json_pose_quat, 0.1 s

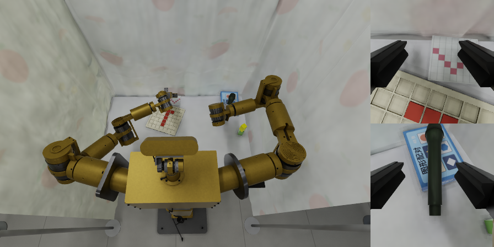R 485 -316 135, 65 -29 -70, -40 -92 1, 67. L 646 78 56, 56 -2 -83, 1 -100 3, 68. Camera -200 -48 1248, 46 0 -89, -1 -100 -1
{"right": {"position": [0.485, -0.316, 0.135], "rotation": [0.082, 0.902, -0.188, 0.379], "gripper": 0.067}, "left": {"position": [0.646, 0.078, 0.056], "rotation": [0.012, 0.956, 0.007, 0.294], "gripper": 0.068}}

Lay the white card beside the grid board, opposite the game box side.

{"right": {"gripper": 0.068}, "left": {"position": [0.648, 0.069, 0.031], "rotation": [0.011, 0.952, -0.031, 0.304]}}
